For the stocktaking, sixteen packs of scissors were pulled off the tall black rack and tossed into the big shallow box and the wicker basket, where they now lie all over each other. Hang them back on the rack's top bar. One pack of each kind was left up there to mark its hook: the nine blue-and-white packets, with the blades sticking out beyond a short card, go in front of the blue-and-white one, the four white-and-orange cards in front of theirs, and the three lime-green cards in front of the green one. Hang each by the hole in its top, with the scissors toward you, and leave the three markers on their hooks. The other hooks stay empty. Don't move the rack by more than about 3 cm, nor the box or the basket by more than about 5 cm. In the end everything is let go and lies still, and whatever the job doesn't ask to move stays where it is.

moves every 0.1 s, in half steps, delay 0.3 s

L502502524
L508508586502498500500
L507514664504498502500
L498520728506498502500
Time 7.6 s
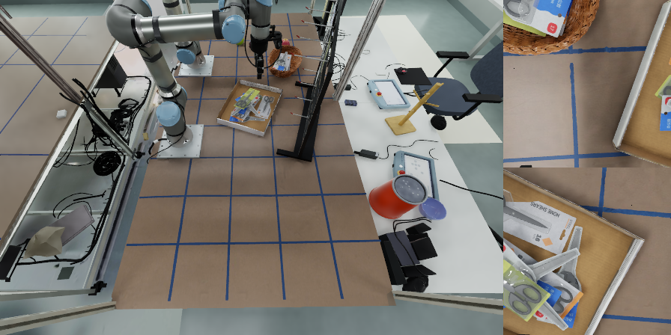C561 R502661466498600497509497400088 L505660577501600497499497400088

L485522756506498502500
L482518702
L479514662
L484508600
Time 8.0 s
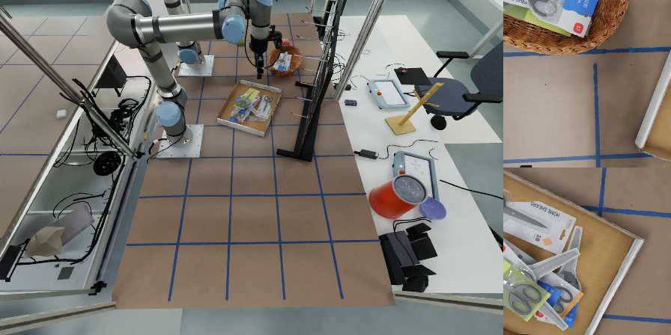C561 R502661466498600497509497400088 L506661597500600498500498400088

L489506560
L493502532
L496500516
L498500508
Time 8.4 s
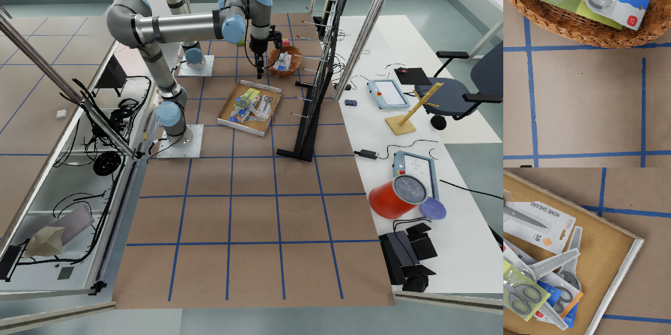C561 R502661466498600497509497400088 L504663615500600499500499400088

L498500504
hold
hold
hold
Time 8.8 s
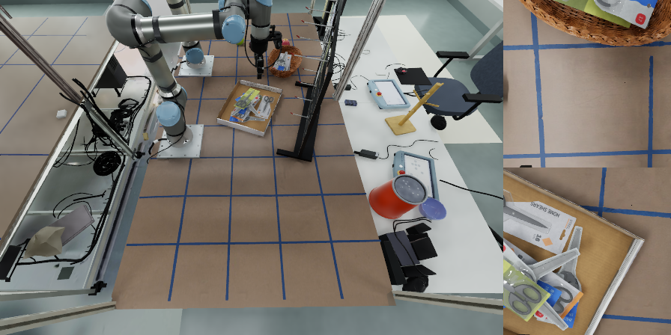C561 R502661466498600497509497400088 L503663617500600499500499400088

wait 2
R502508504500498500500
R508528518500490498500
R517560540498480498500
R523600566498466496500
R526638594498452494500
R520674618496440492500
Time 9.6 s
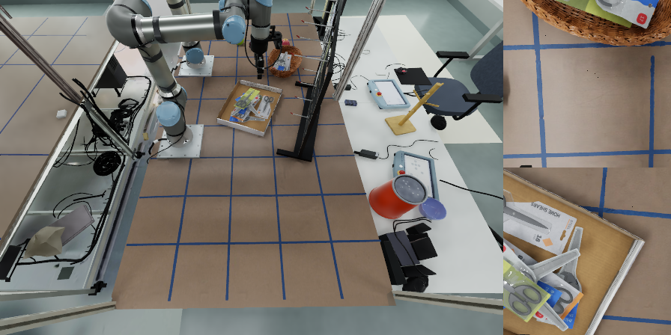C561 R503662467498600497511497401088 L503663617500600500500500400088

R506700638496430492500
R489718650496424490500
R482670618496440492500
R464674621496440492500
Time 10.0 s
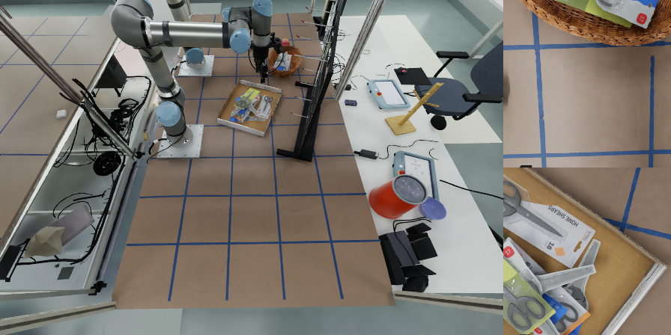C561 R506679478502600495531495405088 L503663617500600500500500400088

R446672617496438492500
R430678621496434492500
R416676615496434492500
R410660604496438492500
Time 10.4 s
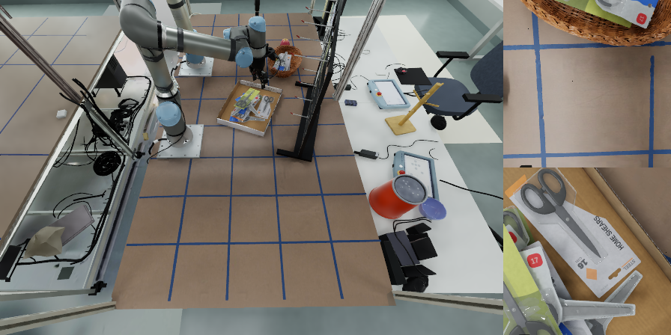C561 R504702494507600495555492417088 L503663617500600500500500400088

R415632584498448494500
R433598559498460496500
R455562537498474496500
R472536520498484498500
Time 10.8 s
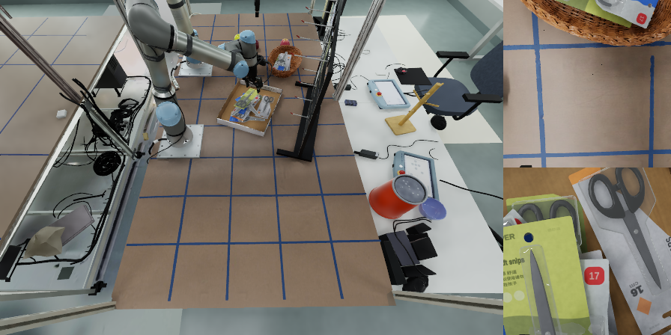C561 R494722508511599496575489434088 L503663617500600500500500400088

R484518510500492498500
R492510504
R496504502
hold
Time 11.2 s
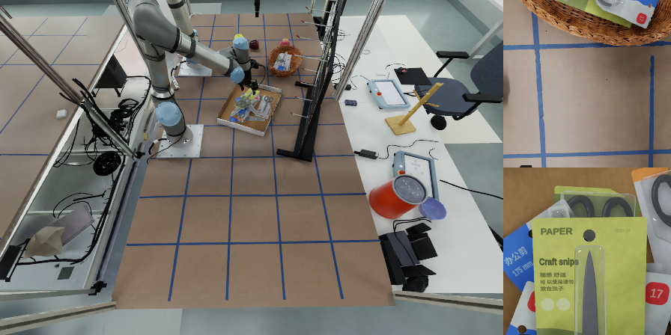C561 R489729512513599496581487443088 L503663617500600500500500400088

hold
hold
hold
hold
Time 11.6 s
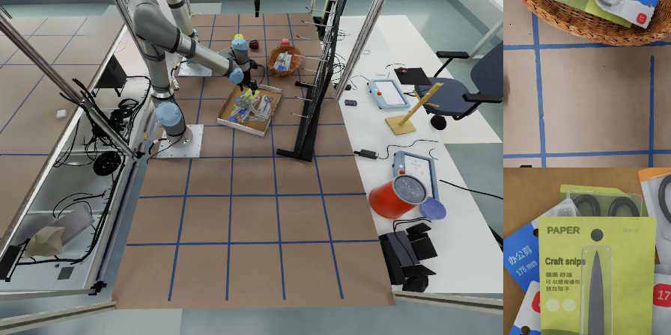C561 R488730512513599497581487443088 L503663617500600500500500400088

R500504500500500500460
R500508500500500500460
R500510502500500500460
R498512502
R498512502500500500460
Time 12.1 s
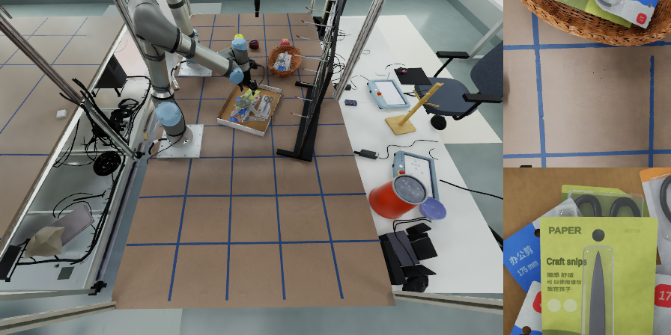C561 R488730512513599497582487443088 L503663617500600500500500400088

R498510502500500500467
R498508502500502500481
R500508500500502500483
R500508500500502500488
